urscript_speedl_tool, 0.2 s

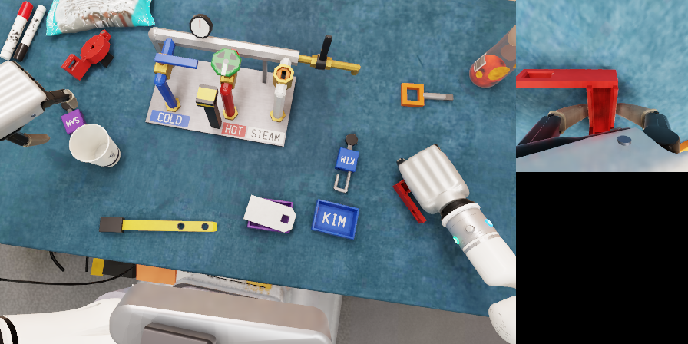R 313 735 153, 20 97 12, -53 0 85, 26, tips -4 72 125, -2 122 131, -9 86 77, -27 85 72, -46 91 69. L -327 563 215, 20 97 11, 67 -22 71, 61, tips -2 57 136, -1 137 144, 10 86 85, 28 87 81, 46 93 78. Camera 755, -1 97 22, 100 1 0

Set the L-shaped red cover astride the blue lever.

speedl(in_tool([0.045, 0.062, -0.155, -0.15, 0.59, 0.09]), a=5) # right
rq_move(255) # right
set_thumb([0.000, 0.000, 0.000]) # right
set_index([0.000, 0.000, 0.000]) # right
set_middle([0.000, 0.000, 0.000]) # right
set_ring([0.000, 0.000, 0.000]) # right
set_little([0.000, 0.000, 0.000]) # right
speedl(in_tool([-0.159, 0.125, 0.037, -0.36, -1.06, -0.47]), a=5) # left
rq_move(121) # left
set_thumb([0.000, 0.011, 0.000]) # left
set_index([0.001, -0.013, -0.001]) # left
set_middle([0.000, 0.000, 0.000]) # left
set_ring([0.000, 0.000, 0.000]) # left
set_little([0.000, 0.000, 0.000]) # left
